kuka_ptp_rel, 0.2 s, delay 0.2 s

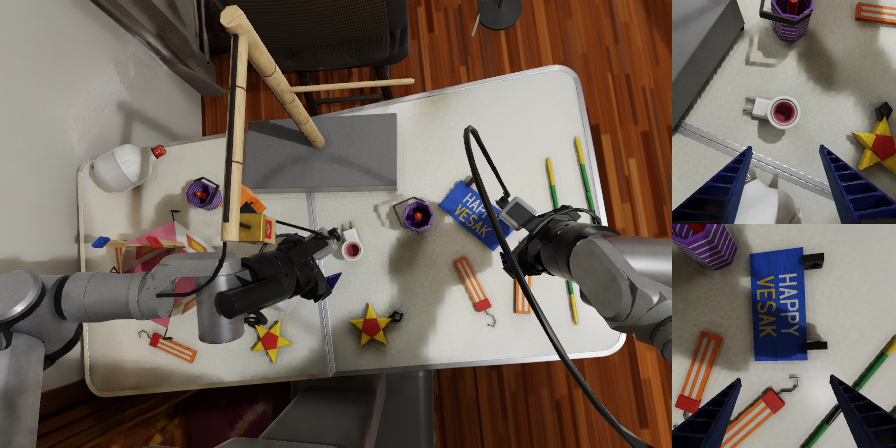R joints -48 -83 80 -84 69 -31 42, 350 -401 78, 24 26 -93, 73 -68 0, 89. L joints -60 40 -79 -111 41 56 53, 306 -34 108, 22 -43 -87, -85 -53 4, 68. Camera 284 -201 903, 11 19 -98, 0 -98 -19

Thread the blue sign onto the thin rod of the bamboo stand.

R: PTP_REL {A1 0.78, A2 -0.55, A3 -0.09, A4 -0.67, A5 -0.34, A6 0.93, A7 -0.96}
R: GRIP(90.1)
L: PTP_REL {A1 0.66, A2 -0.65, A3 -0.14, A4 0.69, A5 -1.56, A6 -0.33, A7 -0.67}
L: GRIP(68.1)
